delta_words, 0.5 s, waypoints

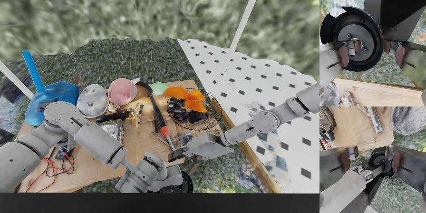R 101 753 255, -52 85 2, 85 52 -5, 101. L 54 875 143, 17 98 -1, -97 17 -19, 62. Base. Head 0 50. Camera 1522, 0 76 64, 100 0 0

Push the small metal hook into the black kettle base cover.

R right 0 close 1 L left 1 up 2 away 1 tipaway 0 close 1 B500500500 E500500
